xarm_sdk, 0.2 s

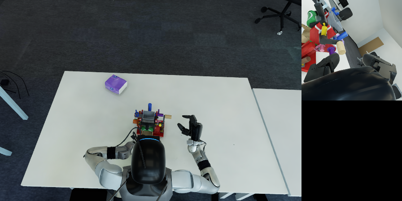R 311 -174 196, 60 80 -1, 44 -32 84, 44, tips -16 57 131, -17 111 128, -50 43 60. L 186 -13 31, -38 -31 -87, 65 -76 -1, 74, tips 14 39 126, 14 124 134, 45 40 55. Camera -152 3 1053, 56 -1 -83, 2 -100 3
right.set_servo_cartesian([311.3, -174.2, 196.1, 90.5, -32.8, 142.7])
right.set_gripper_position(398)
right.move_thumb(-15.6, 57.3, 130.7)
right.move_index(-17.3, 110.9, 128.1)
right.move_middle(-49.8, 42.9, 59.8)
left.set_servo_cartesian([185.8, -12.8, 30.8, -179.6, 29.5, 40.4])
left.set_gripper_position(651)
left.move_thumb(14.2, 39.5, 125.6)
left.move_index(14.2, 123.5, 133.7)
left.move_middle(45.0, 39.8, 54.7)

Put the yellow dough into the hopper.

right.set_gripper_position(375)
right.move_thumb(-15.6, 57.1, 130.7)
right.move_middle(-49.7, 42.9, 59.6)
left.set_servo_cartesian([185.9, -12.8, 30.8, -179.6, 29.6, 40.5])
left.set_gripper_position(590)
left.move_thumb(14.0, 40.3, 125.7)
left.move_index(14.1, 123.4, 133.7)
